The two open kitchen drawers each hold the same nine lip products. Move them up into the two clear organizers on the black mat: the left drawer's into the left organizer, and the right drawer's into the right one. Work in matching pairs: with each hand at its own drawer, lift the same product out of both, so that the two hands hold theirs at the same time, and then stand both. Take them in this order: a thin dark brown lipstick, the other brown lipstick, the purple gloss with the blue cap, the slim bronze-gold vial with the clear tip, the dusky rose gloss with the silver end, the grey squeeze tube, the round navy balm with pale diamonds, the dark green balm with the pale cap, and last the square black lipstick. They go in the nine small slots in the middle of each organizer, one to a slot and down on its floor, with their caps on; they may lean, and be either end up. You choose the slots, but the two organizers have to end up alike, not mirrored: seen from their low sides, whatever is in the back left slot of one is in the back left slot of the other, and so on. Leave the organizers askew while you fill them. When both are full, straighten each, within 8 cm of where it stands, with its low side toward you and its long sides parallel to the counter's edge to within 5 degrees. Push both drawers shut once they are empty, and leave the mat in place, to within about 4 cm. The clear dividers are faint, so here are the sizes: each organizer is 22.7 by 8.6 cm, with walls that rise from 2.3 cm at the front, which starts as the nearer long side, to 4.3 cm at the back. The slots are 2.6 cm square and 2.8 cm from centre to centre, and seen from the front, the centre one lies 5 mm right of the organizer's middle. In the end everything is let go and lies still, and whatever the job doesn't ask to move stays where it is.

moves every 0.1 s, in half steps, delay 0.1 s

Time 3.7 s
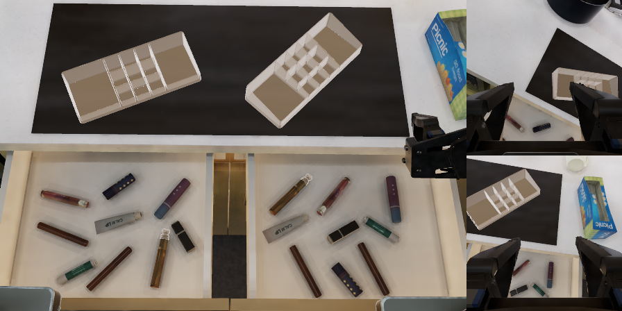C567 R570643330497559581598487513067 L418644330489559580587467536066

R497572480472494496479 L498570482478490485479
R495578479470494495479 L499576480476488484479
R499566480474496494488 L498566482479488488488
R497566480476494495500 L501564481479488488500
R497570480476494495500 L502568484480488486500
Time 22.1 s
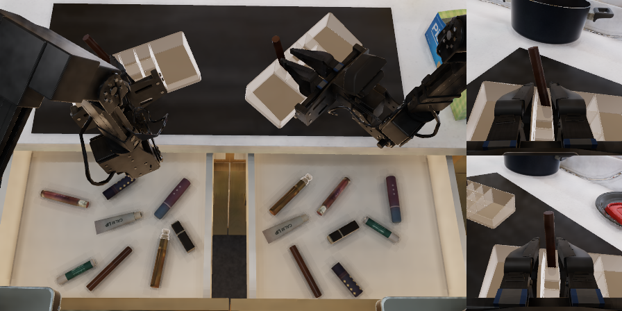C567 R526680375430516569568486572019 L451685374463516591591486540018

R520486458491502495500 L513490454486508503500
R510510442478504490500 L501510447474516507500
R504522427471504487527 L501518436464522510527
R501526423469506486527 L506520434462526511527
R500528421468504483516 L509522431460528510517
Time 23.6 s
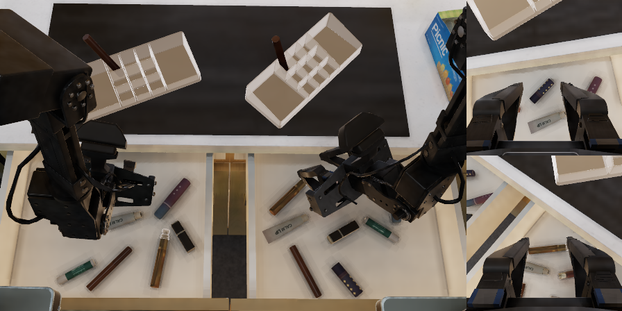C567 R536696330452572550577507563045 L456698330498575566598516486044

R508538417466506483500 L489536427460526510500
R509542416463508484500 L489538427462526511500
R509546416463508484500 L490538425462526511500
R510552418464506482500 L487544427459528512500
R511556416463506479500 L484550423459528512500
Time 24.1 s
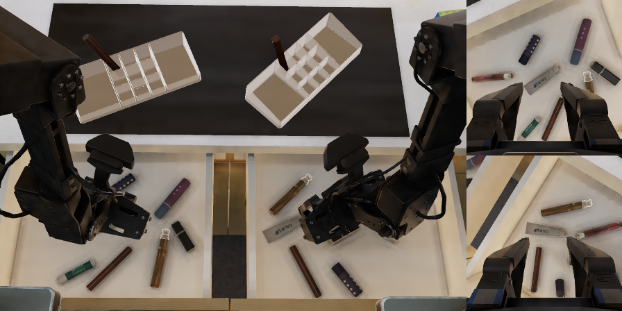C567 R537704316464587535582512556045 L456705316504591542591514462044

R509558426465506480500 L486554430459528512500
R506556440467506481500 L490554443462528511500
R504542456475504486500 L491538462474518507500
R504538467481504488500 L492536476478514507500
R504540474483504489500 L493538480480514507500
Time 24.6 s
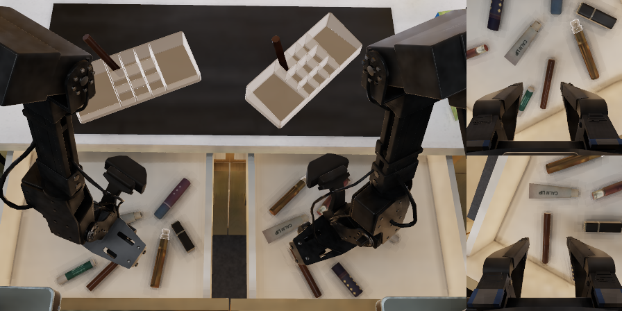C567 R538715305476596516586513549045 L455715304503598518581508442044

R501540475481502488500 L493538478478516507500
R501534475483502489500 L494532483483512504500
R503524480488500493500 L494522489488508504500
R503520482490500494500 L493518491490506503500
R503520486491500495500 L494518493490506503500
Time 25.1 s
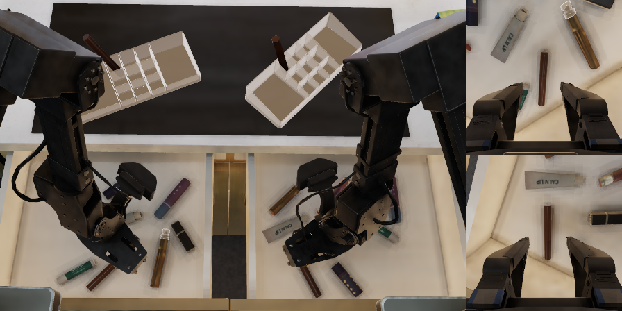C567 R538721303482598508589513544045 L455721302501600506575504434044

R503520486491500495500 L492520493490506503500
R501522485490500494500 L494520493490506503500
R501522485490500494500 L494520493490506505500
R501516487491498495500 L494516493490504503500
R501510485495498496500 L493510495495502502500
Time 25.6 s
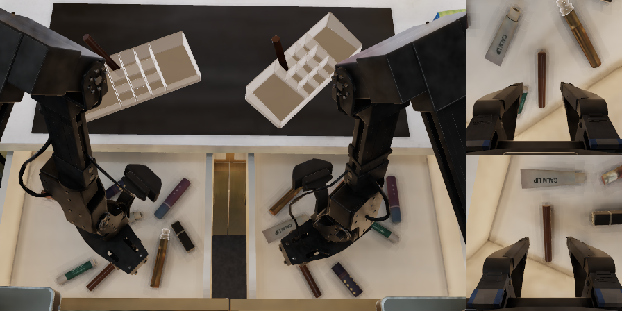C567 R538725302485599504590512542045 L455725301500600501572501431044

R503506486 L493506495
R503504486 L494504498
R502504488 L495502496
R502504488 L493502495
R504504489 L495502496
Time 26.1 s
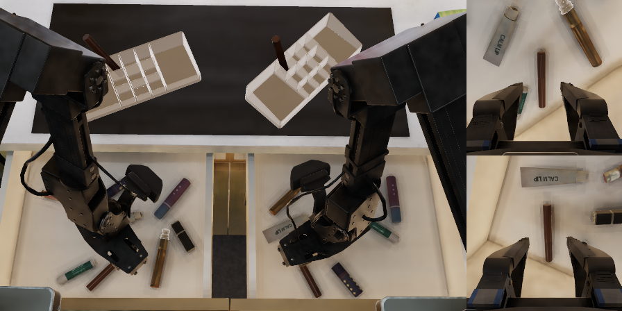C567 R538726302485599503590512542045 L454725301500600500572500430044

R502502494
R502502494
R501500498
hold
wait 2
R496524500500498500485 L499528502500500500486
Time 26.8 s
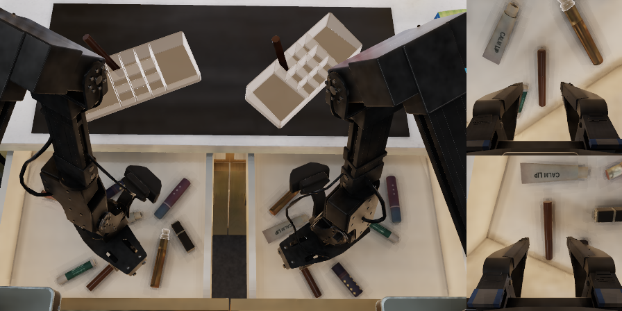C567 R538726301486599502590512543045 L454725301499600499572500430044

R491550501500498500485 L499554502500500500486
R489560502499498502491 L498562499500498500490
R490558505 L502558501
R491546507 L502546501
R492536505 L502536501
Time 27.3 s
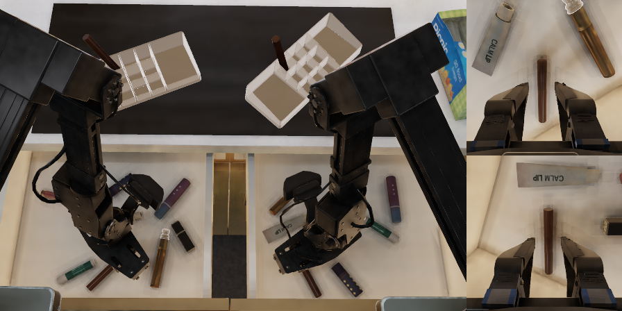C567 R537736300486599501589512544031 L453736301499600499572500430030

R494526504 L502526501
R494518504 L502518501
R496510505502502501484 L502510501501500498484
R494506504502502501484 L500504500500498500484
R497504503502502501491 L503504499500502500490
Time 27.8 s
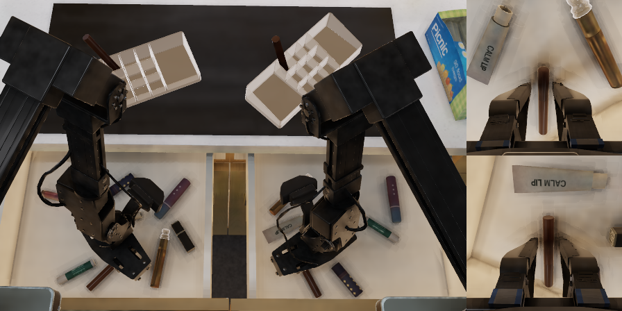C567 R536741301486599501589512544020 L453740301499600499573500432021

R497502503 L504504495
R495502502502500501491 L505504491498504499490
R495502502500500500491 L505504493498504499490
R496500500500500500495 L505506491498504499493
R495500502502500501495 L505504493498502499494
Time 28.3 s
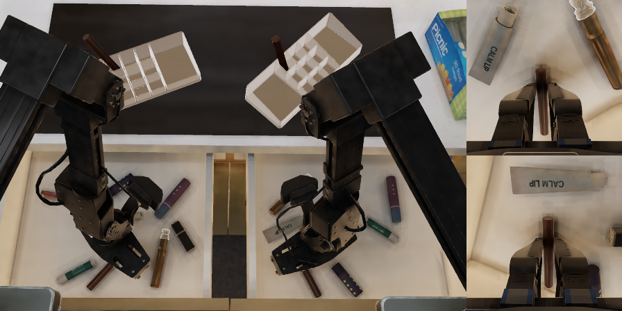C567 R536741301486599502590512543012 L453740302499600499573500432013

R497500503501500503495 L505504493498502499494
R497486503 L505492493
R500474500 L505478493
R503444503 L506448496
R507418505 L505420498
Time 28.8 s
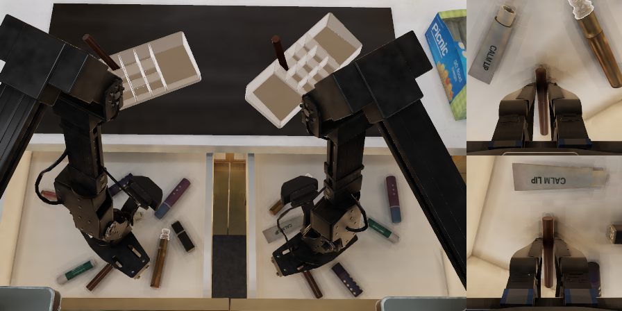C567 R536739300486599501589512544012 L453739301499600499573500432013

R503436508 L504438500
R504466506 L503466497
R504486506 L502486494
R502490507 L502492494
R501490509 L503492497
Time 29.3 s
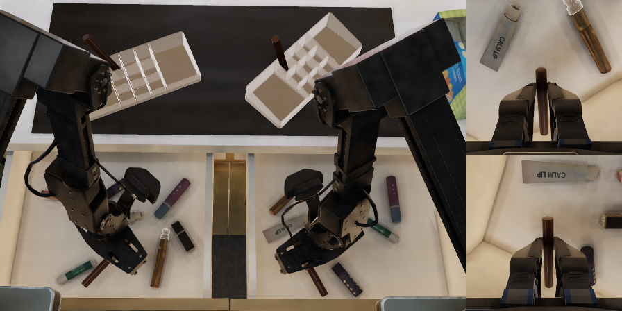C567 R537731300486599501588512545012 L453731302500600499573499431013

R501490509 L503494497
R500492506 L503496499
R501496503
hold
hold
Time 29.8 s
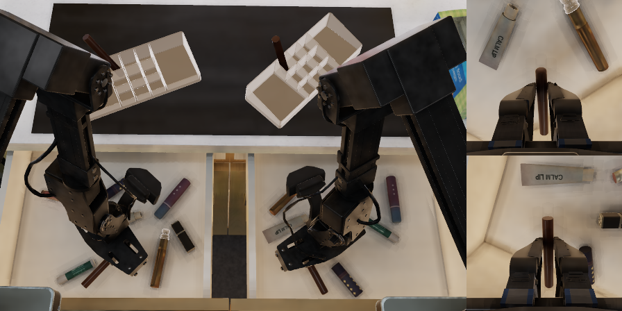C567 R537730301485599502589512544012 L453730301500600499572499431013

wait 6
R504478523507500505490 L507482520511496500490
R508456546513500511490 L516462542520492497490
R513432571521500517490 L525442563531486497490
R516420581526498521490 L526430576536482495490
R514414587530496522490 L527426581539480493490
R514414587530496522490 L526424583541480494490
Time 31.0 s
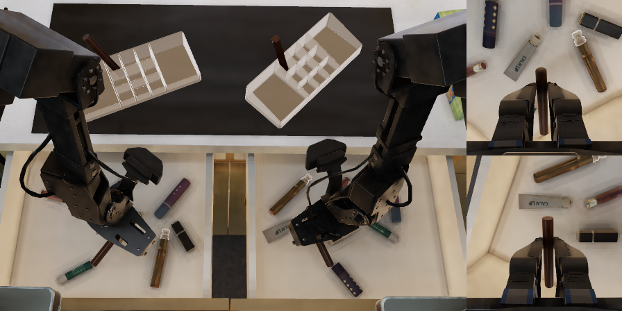C567 R539718313475596515588516545012 L458719312501598517579510439013

R514414587530496522490 L527424581540480496490
R517416586531498520490 L527422581540480496490
R516418587531498520490 L526422583541478494490
R513420589533496521490 L525422585541478494490
R511422590533496521490 L526422583543478495490
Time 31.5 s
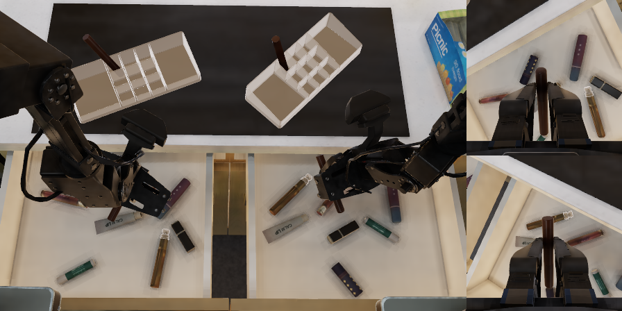C567 R543700331462586534585519548012 L463704327500590543587521455013

R511426594534496522490 L526422583542478497490
R511426600534496522490 L530422589542480497490
R511428605536496522490 L531420591543478495490
R511436600535496520490 L527426587543478495490
R507446593531496518490 L526432583540480496490
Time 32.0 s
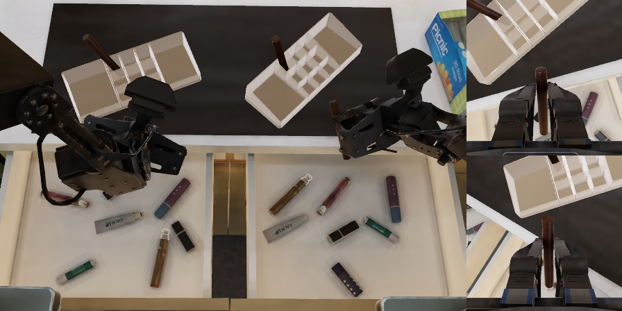C567 R546683350447567552581521555012 L467687344491572568593530480013

R504460572524496516490 L520448565531486497490
R503468570524498516490 L520452565529486496490
R500470577525496518490 L520452572533484498490
R501478565520498514490 L516462560526486499490
R500480568522498515490 L512466563529484498490
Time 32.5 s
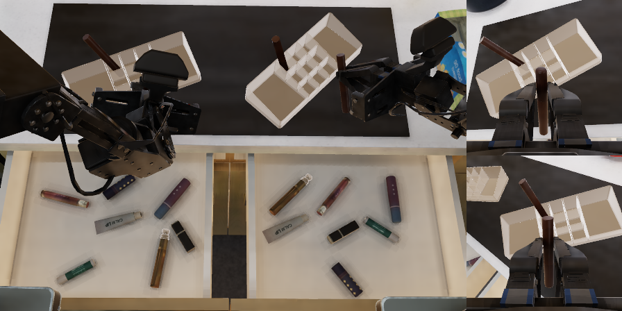C567 R547673365438548562577521561012 L470676358483555582595530499013

R495482575525496518490 L511466571533482498490
R496486561520496514490 L512474558526486499490
R492488565522498515490 L504478563528484500490
R485488572525496518490 L503476572532482500490
R488492560520498514490 L499480559527484497490
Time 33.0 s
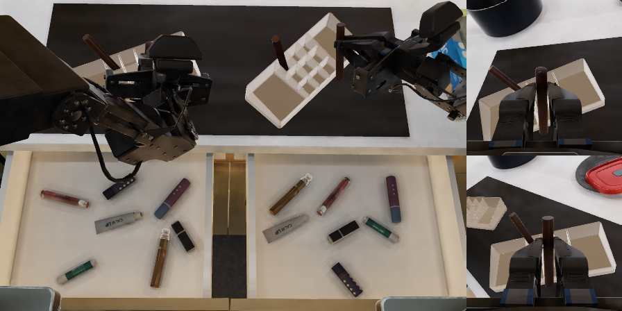C567 R546669377432531567573520565012 L472671369474539588594529515013

R482494553519496512490 L489486556524484499490
R475498548517496511490 L487492557522486498490
R468498545517496511490 L485494556522486498490
R468498539515496510490 L486492548520488499490
R476498529512496507490 L490494537515492499490
